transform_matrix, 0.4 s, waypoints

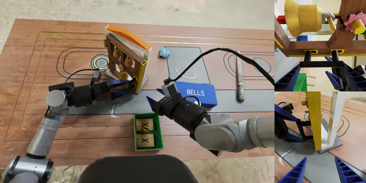R 404 -139 152, 70 50 -50, 58 -82 -1, 58. L 446 -32 131, 28 -96 -1, 1 -1 100, 88. Camera 141 -7 723, 43 -10 -90, -5 -99 9
right matrix: 0.417 0.576 0.703 0.404 0.285 -0.817 0.501 -0.139 0.863 -0.008 -0.505 0.152; gripper: 0.058
left matrix: 0.960 0.010 0.280 0.446 0.280 -0.011 -0.960 -0.032 -0.007 1.000 -0.014 0.131; gripper: 0.088

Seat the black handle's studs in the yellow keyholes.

right matrix: 0.418 0.575 0.704 0.404 0.284 -0.818 0.500 -0.139 0.863 -0.009 -0.505 0.152
left matrix: 0.947 0.011 0.322 0.456 0.322 -0.020 -0.947 -0.049 -0.004 1.000 -0.022 0.131; gripper: 0.078
